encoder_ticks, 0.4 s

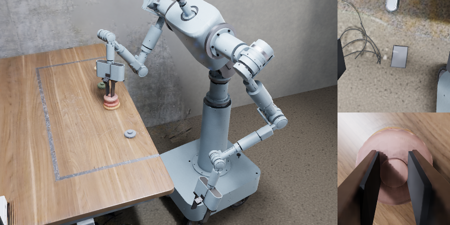R joints 156 -89 -94 -112 13 133 -24, 518 -238 83, 16 12 -98, 60 -80 0, 23. L joints -87 -89 102 -101 14 46 -17, 352 409 -324, 32 1 -95, -1 -100 -1, 88. Base. Camera 1066 1320 1154, -41 -69 -59, -86 51 0
3820,1039,982,773,2196,3562,1770,23,1064,1040,3214,904,2209,2568,1853,88,0,0,2048

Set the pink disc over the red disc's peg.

3801,1030,987,777,2176,3542,1746,17,1064,1040,3214,904,2209,2568,1853,88,0,0,2048
